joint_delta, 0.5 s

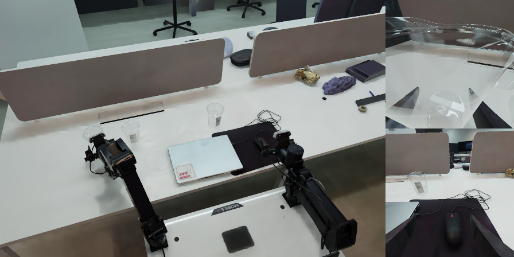R joints -2 2 0 -3 0 2, 246 -302 134, 99 -1 -12, -1 -100 -4, 88. L joints 18 126 59 60 0 0, 536 481 64, 94 31 -16, 31 -95 0, 77. Camera -462 312 1072, 67 -22 -71, -31 -95 0

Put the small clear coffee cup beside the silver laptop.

L500476448527505501510
